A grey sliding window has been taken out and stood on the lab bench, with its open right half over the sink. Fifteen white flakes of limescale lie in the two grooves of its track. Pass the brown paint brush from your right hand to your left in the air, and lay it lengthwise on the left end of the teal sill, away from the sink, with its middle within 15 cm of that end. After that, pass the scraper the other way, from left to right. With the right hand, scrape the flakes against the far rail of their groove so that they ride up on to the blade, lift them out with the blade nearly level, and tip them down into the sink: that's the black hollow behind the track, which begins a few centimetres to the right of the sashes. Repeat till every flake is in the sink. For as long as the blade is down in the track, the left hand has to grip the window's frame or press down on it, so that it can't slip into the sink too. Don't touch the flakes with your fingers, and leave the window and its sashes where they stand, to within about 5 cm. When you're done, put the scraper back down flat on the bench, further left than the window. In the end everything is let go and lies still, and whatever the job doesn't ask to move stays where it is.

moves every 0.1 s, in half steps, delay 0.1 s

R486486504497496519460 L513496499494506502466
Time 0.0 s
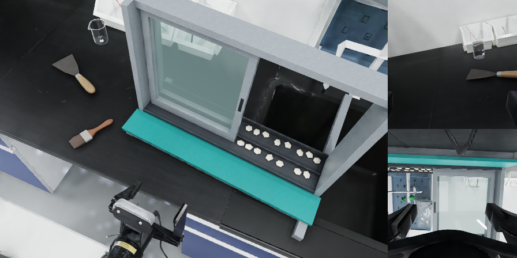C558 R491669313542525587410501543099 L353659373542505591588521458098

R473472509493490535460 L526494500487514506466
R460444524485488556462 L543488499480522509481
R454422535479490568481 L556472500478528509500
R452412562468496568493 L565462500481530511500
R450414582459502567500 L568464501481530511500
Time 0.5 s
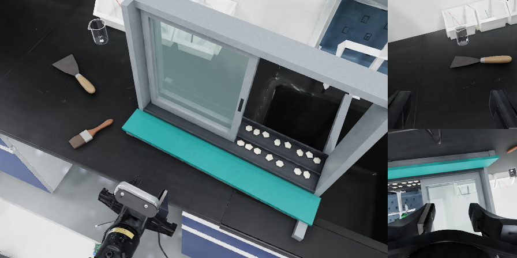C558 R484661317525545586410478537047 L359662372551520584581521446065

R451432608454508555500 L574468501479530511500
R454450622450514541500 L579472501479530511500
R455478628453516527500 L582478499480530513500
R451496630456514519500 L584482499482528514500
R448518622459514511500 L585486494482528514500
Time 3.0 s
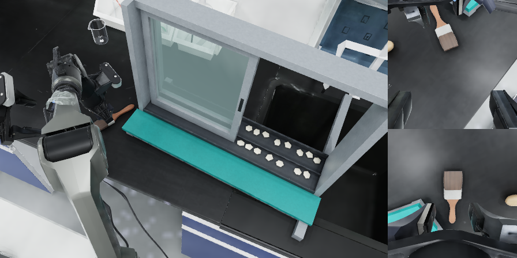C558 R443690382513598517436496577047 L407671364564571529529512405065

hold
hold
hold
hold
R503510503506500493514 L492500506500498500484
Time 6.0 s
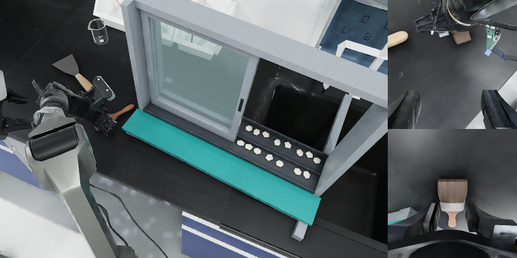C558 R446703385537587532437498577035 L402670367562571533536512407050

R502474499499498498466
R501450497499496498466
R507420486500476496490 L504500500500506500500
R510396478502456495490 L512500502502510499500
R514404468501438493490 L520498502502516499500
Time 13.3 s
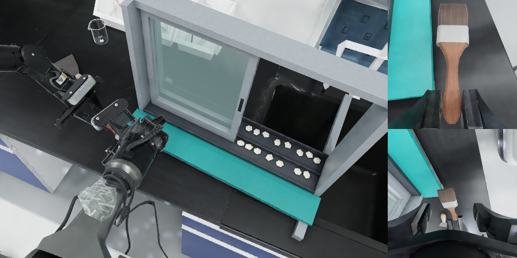C558 R469668345475587543428513432059 L447677367564571470443517419014

R525524446496582511500 L574528540502484499490
R527524451500584511500 L575526542502484499490
R532522458507582512500 L561530537504488498490
R534520463513580514500 L548532532504490498490
R534516472517570514500 L534532523504494498490
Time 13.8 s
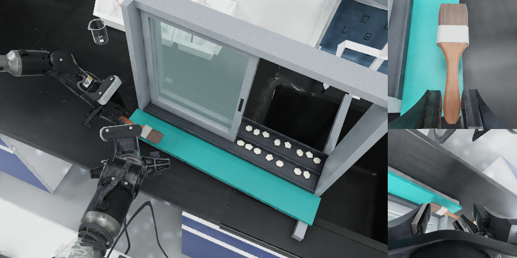C558 R473670330495587550401501489059 L461686374565571474450516415014

R533514480518562512500 L525526518504494498490
R524510494513536505500 L516514513505496496490
R518508506508518499500 L513504510504496494490
R514504513505502491500 L512496508504498494490
R513504516503498492500 L509494507505498496490
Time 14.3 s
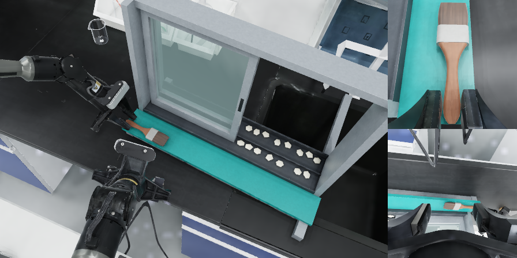C558 R476672324505583556403490523059 L464692376565572475451515414014

R513504514502498490500 L508494508
R511504515502496490500 L507494506
R509504511501498493500 L508494508
R506504508 L508494508
R504506505 L505494507
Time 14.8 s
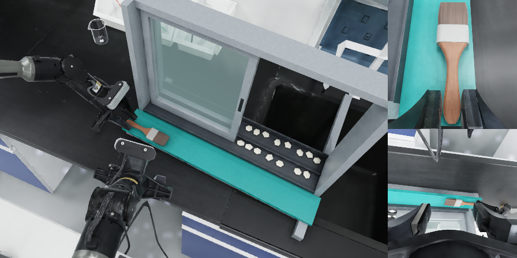C558 R477671325507581558403492522059 L464692376566571475451516414014

R503504501 L504494505
L502494504
L500494500
L502496499
L502496499
L500496500
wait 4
L500498500500500500528
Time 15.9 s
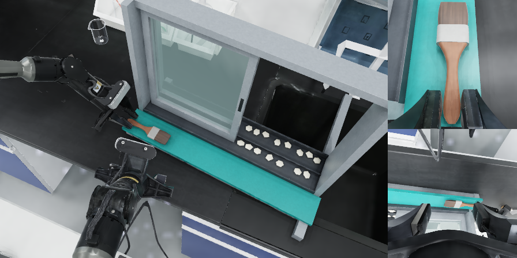C558 R477672326507581558403493522059 L465692377566571477452518414014

L500498500500500500528
L488478498500500500521
L478458499
L441442510498496501500
L407440520495492504500
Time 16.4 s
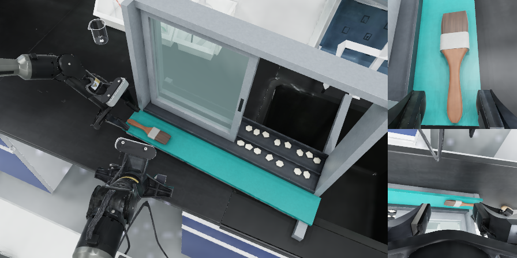C558 R477672326507581558403493522059 L464687376568570478452520415041

L403466542483468507500
L413492555475444508500
L431514558467428510500
L445524560465420509500
L452524562465418509500
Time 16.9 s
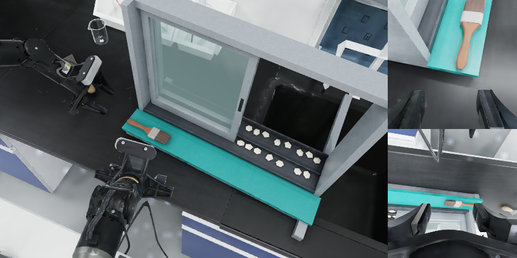C558 R477672326507581558403493522059 L447680385570571490478508403041

L452524562465416509500
L450524565466416508500
L448526566469416509500
L448526566472418510500
L448524566472418510500
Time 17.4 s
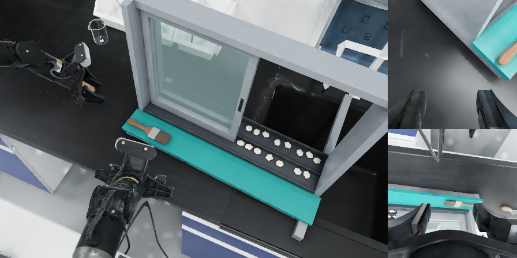C558 R477672326507581558403493522059 L439682395565575511534484407041

L447524569473418509500
L449518574475418508500
L452514577477420508500
L451518573475420508500
L448526572473420509500
